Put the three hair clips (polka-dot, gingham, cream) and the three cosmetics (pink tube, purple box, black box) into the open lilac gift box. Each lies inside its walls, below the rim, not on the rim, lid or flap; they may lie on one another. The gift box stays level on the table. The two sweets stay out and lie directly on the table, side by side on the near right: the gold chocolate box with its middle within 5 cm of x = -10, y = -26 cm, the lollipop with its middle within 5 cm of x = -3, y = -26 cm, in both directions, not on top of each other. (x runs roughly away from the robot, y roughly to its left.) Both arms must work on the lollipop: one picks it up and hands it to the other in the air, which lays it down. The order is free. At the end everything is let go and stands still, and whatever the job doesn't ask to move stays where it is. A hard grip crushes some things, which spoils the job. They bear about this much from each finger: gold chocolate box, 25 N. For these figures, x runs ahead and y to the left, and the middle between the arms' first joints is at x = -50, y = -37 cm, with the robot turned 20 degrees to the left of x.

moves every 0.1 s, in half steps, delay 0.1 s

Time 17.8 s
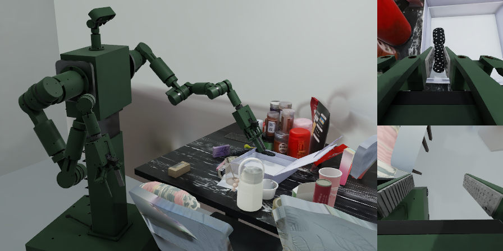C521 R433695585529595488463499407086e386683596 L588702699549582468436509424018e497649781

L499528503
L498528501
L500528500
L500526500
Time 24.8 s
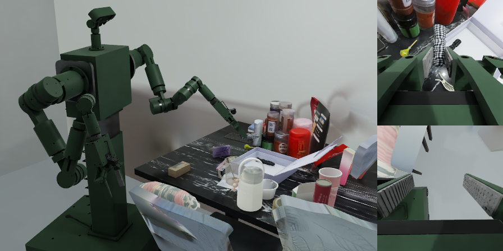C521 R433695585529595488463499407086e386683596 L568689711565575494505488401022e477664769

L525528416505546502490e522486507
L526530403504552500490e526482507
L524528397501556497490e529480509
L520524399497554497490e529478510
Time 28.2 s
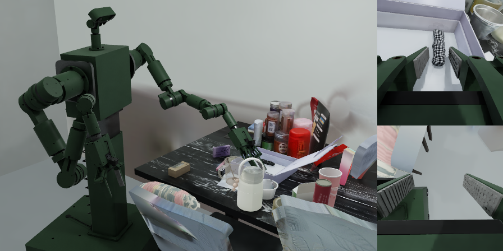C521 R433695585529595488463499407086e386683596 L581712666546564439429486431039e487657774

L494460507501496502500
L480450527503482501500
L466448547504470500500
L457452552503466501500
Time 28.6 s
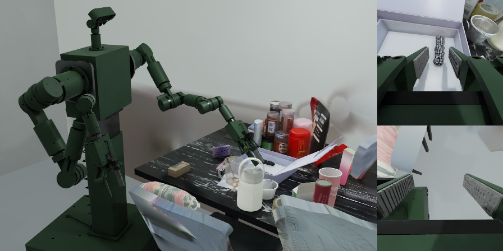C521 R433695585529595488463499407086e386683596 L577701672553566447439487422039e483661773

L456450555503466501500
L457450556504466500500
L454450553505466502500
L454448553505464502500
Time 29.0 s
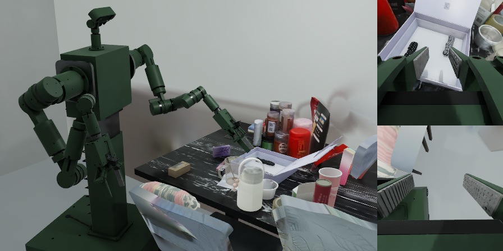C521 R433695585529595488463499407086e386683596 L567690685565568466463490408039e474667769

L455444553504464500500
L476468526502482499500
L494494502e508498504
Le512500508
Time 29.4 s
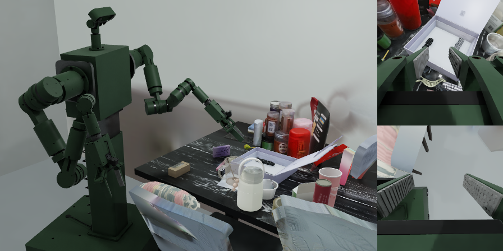C521 R433695585529595488463499407086e386683596 L561684692569569478478491403039e470666765

hold
hold
hold
L495506504501496502500e500500500
L482524520502488506500e497502499
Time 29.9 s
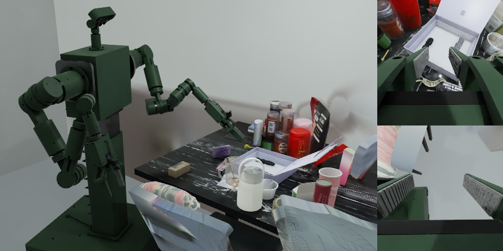C521 R433695585529595488463499407086e386683596 L561685693569570480480491402039e471666765

L466542540505476509500e494504500
L453552558508464510500e492504496
L445550569509458507500e490506495
L442540575510456503500e489506498
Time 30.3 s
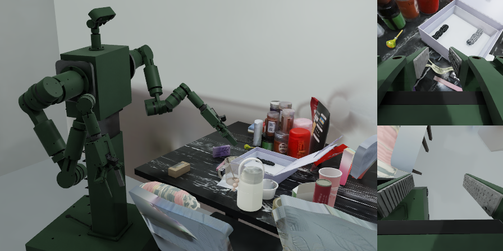C521 R433695585529595488463499407086e386683596 L551695705567575501506496400039e469667765

L445528576508456497500e489506498
L453516569506460493500e489508500
L462508554506470493500e491504499
L477502530502484495500e494504500
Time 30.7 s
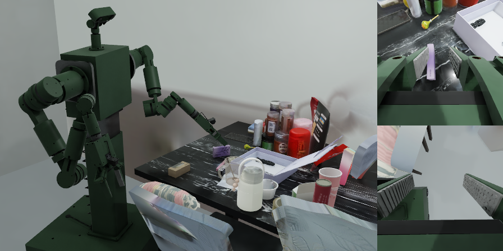C521 R433695585529595488463499407086e386683596 L541699720565572525536500407039e467668764

L491502510501494497500e498502501
hold
hold
hold
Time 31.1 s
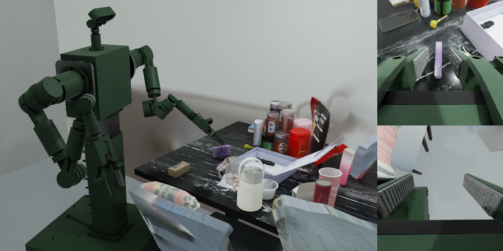C521 R433695585529595488463499407086e386683596 L540699722565571527538501408039e466668764

hold
L500510500
L501522502500502500500
L501526504
L499526503
L498526501
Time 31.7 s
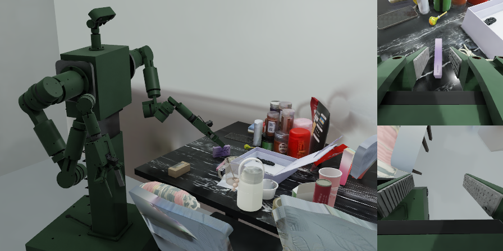C521 R433695585529595488463499407086e386683596 L540704722565571527537500407039e466670766

L500526500
L501526502e482512502
L499524503e480512503
L496518501
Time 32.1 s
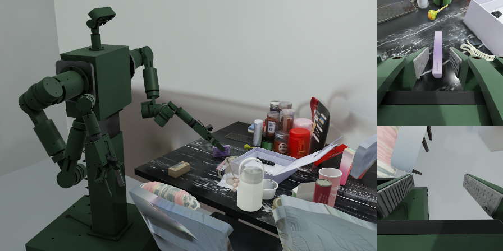C521 R433695585529595488463499407086e386683596 L540709722565571527537500407039e464672767

L500512500
L500506500500500500470
L500500500500500500470
L500500500500500500480
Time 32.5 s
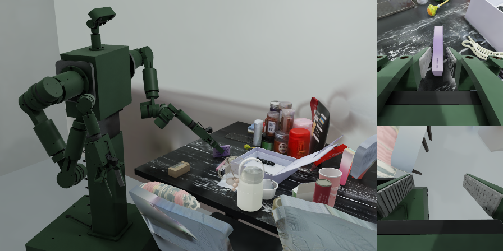C521 R433695585529595488463499407086e386683596 L540711722565571527537500407010e463672767

hold
L504480499500502500500
L507460495500504500500
L525452476500518500500e511490496
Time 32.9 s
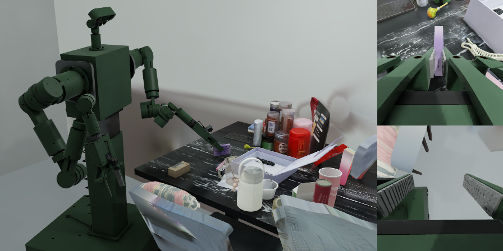C521 R433695585529595488463499407086e386683596 L540707722566571526536501407010e464671767

L544446458500532500500e522490502
L551446453500534500500
L554446450499534498500
L556446449499536498500
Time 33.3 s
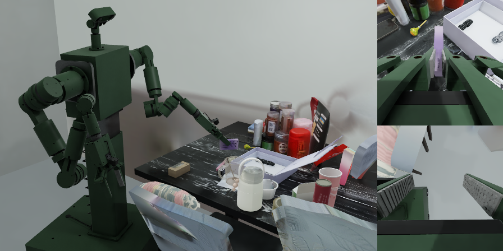C521 R433695585529595488463499407086e386683596 L551695711570571508511500401010e470668768

L557446451500536500500
L555446454500536500500
L555446452500536500500
L531468476499518498500
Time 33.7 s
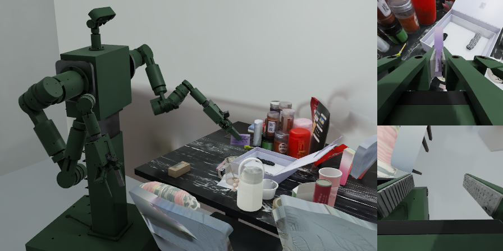C521 R433695585529595488463499407086e386683596 L563684700569571487481500402010e478663770

L507490495
hold
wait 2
L506504493503504501500e504496499
L520512478505512502500e510488498
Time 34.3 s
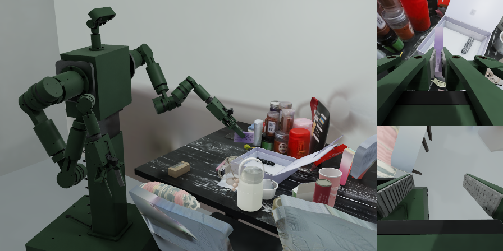C521 R433695585529595488463499407086e386683596 L564683699569571486479501402009e482660770

L538520458509522501500e518478498
L550528445509530501500e525468497
L557532441508536504500e528462496
L561534439506536504500e530454495
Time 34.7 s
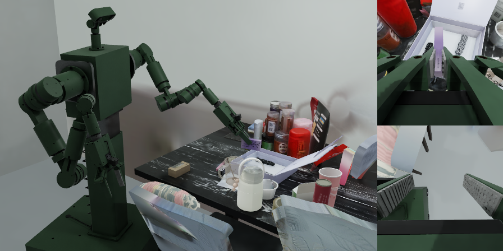C521 R433695585529595488463499407086e386683596 L574689687563573475457506410010e486655769

L560528444499532503500e530450495
L557518453496530501500e527454499
L555510465494524500500e524452495
L545500473491518499500e518460498
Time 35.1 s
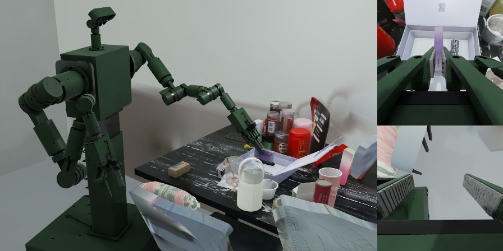C521 R433695585529595488463499407086e386683596 L587694675554573459437503422010e492645769

L534496483493512498500e515470499
L521496492495506498500e508482499
L508498499e503494501
hold
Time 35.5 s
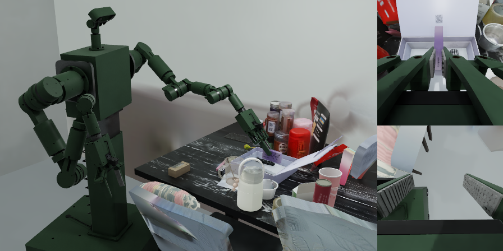C521 R433695585529595488463499407086e386683596 L592694673553570453433500426009e494641768

hold
hold
hold
L500510500
L500520500
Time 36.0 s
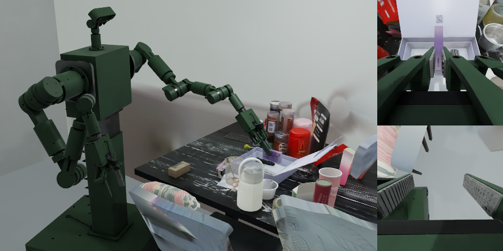C521 R433695585529595488463499407086e386683596 L592694673553570452433500426010e494641769

L500524500
L500524500
L498524501
L498524501
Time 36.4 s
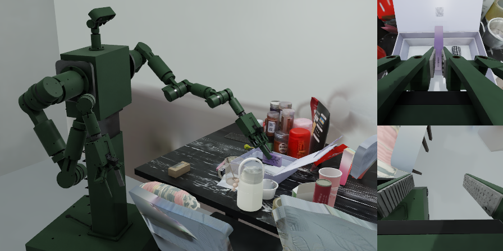C521 R433695585529595488463499407086e386683596 L592700673553570453433501426009e493642768

L500524500
L500524500
L500524500
L500524500
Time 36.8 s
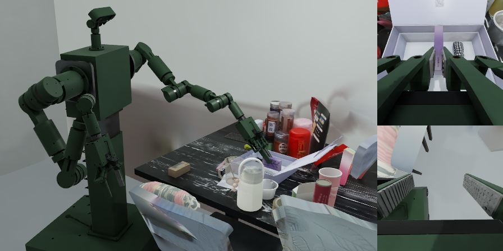C521 R433695585529595488463499407086e386683596 L592705673553570453433501426009e493643768

L498522501
L498520501
L500514500
L499510498
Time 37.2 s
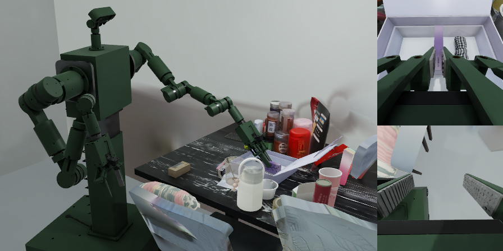C521 R433695585529595488463499407086e386683596 L592709673553571453433501426010e492643768

L499504498501500502518
L500500500501500502518
L500498500500500500513
L500498500
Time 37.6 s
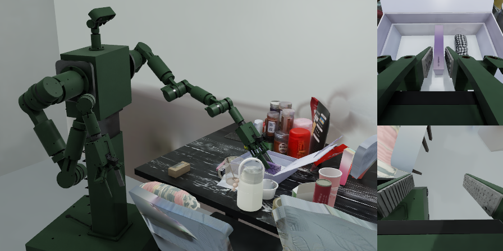C521 R433695585529595488463499407086e386683596 L592709672552571453433500426026e492641767

L500480500
L500460500
L500436500
L498418501
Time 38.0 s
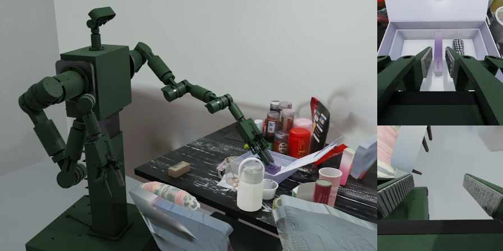C521 R433695585529595488463499407086e386683596 L591701673552571453433500426026e493643769

L467420510501518497500
L439426520503534497500
L433442527506536498500
L435446526506536498500
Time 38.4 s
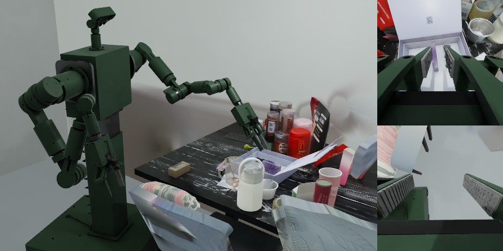C521 R433695585529595488463499407086e386683596 L580685676543572445419504442026e496646776

L433448527504534499500
L432446523504534499500
L434450524506536498500
L439446525506534498500
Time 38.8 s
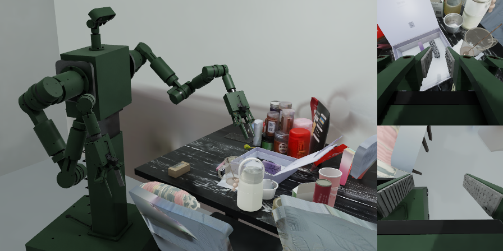C521 R433695585529595488463499407086e386683596 L565674682527574439406506467026e499647784

L467470514504518499500
L496492501
hold
hold
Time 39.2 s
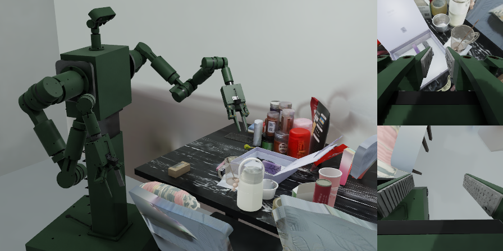C521 R433695585529595488463499407086e386683596 L561670684522575438404507474026e501645786

hold
L496506501500502500500e499504503
L487522500504512499500e500504504
L477546502508522499500e503500508
L468562505510530498500e504500511
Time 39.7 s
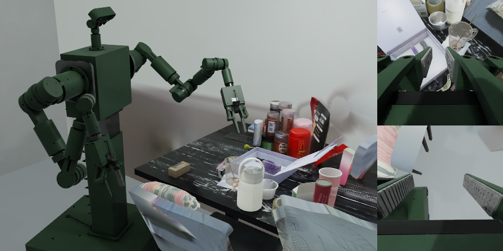C521 R433695585529595488463499407086e386683596 L558675684517577438402508484026e501645787

L461572510512536498500e504500511
L458580513511538500500e504500511
L456580518509540501500e505500513
L454574521506540500500e505500513
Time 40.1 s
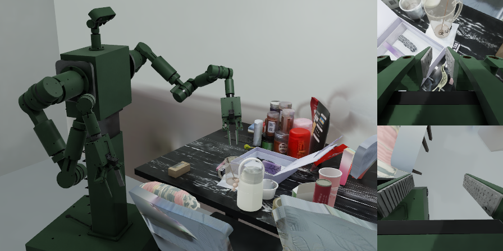C521 R433695585529595488463499407086e386683596 L548692687499581442402510515026e502646790

L457568522502538499500e503502514
L463558522501532502500e503502514
L469548520501526502500e503498509
L478532515498518501500e503500508
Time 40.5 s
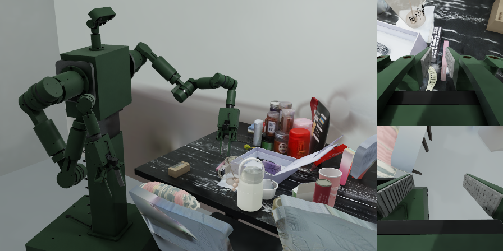C521 R433695585529595488463499407086e386683596 L540705691484582445409509540026e503646792

L488520509498510501500e500502506
L495508504e500500500
hold
hold
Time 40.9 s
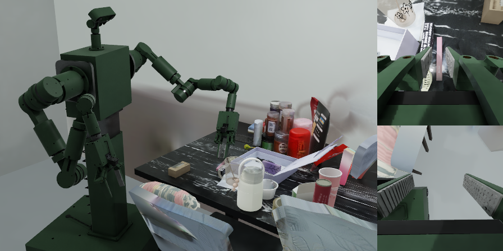C521 R433695585529595488463499407086e386683596 L538707692482581445411509544026e503646793

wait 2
L501510502
L501518502
L500520500
L500520500
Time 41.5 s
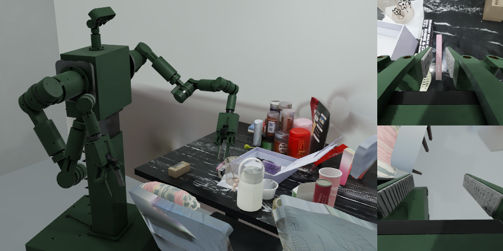C521 R433695585529595488463499407086e386683596 L538710692482581445410509543026e502647793

L498520501
L498520501
L500514500
L499510498
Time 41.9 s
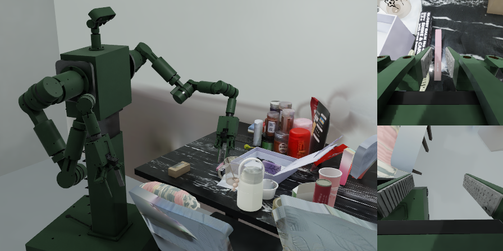C521 R433695585529595488463499407086e386683596 L538714692482581445410509543026e502648793

L499504498500502500483
L498500501500502500483
L500498500500500500490
hold
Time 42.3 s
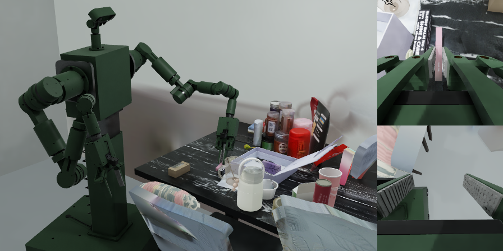C521 R433695585529595488463499407086e386683596 L538715692481581445411509544012e502648792

L500480500
L500462500
L509442497500496500500
L517426494500492500500
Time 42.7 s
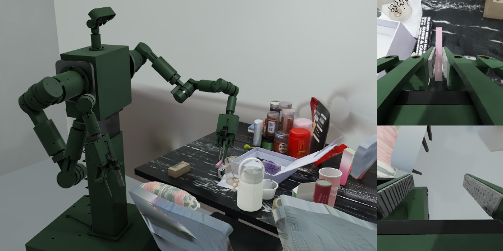C521 R433695585529595488463499407086e386683596 L539708692482582445410508543012e503645792

L538432486498478501500
L556446479498468501500
L561452480501468502500
L563452479499466503500
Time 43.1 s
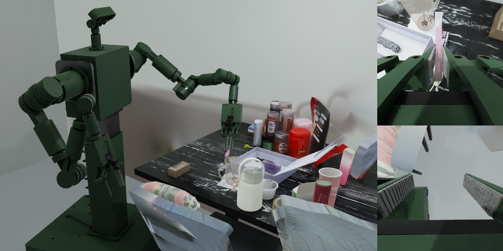C521 R433695585529595488463499407086e386683596 L549695689492581442403507523012e505640791

L559454480498466501500
L557456481499468503500
L532474488501484502500
L505492496
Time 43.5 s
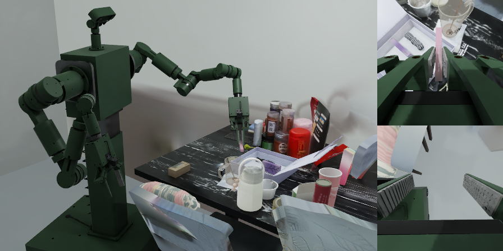C521 R433695585529595488463499407086e386683596 L560687685503581441400506502012e506635788

hold
hold
hold
L509504497498486501500
L519510493498474501500
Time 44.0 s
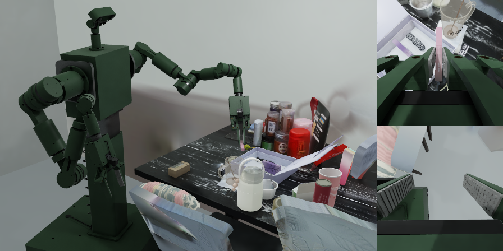C521 R433695585529595488463499407086e386683596 L561686684506581441400506497012e505635787

L521518494501472502500
L521516494499470503500
L521514492499472503500
L521516494499472503500
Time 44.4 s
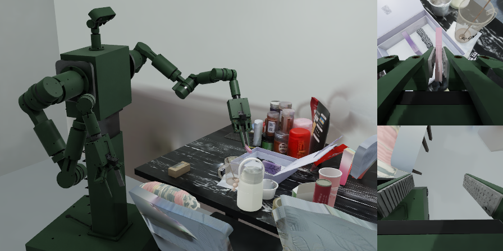C521 R433695585529595488463499407086e386683596 L566690683518581444403504475012e504640787

L521514492499470503500
L519516493500472504500
L519514493499472503500
L521514492501470502500
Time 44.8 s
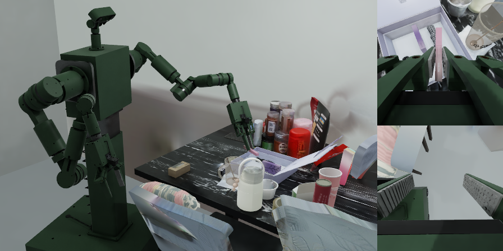C521 R433695585529595488463499407086e386683596 L571693682529580448412502453012e502642784

L521516492501472502500
L519516493499474503500
L513520495499480503500
L507524495500488500500
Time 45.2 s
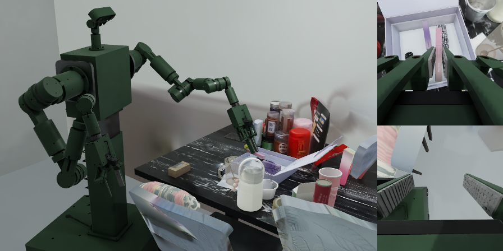C521 R433695585529595488463499407086e386683596 L576696680537581455422500437012e499643779

L503526497
L500526500
L500528500
L500528500
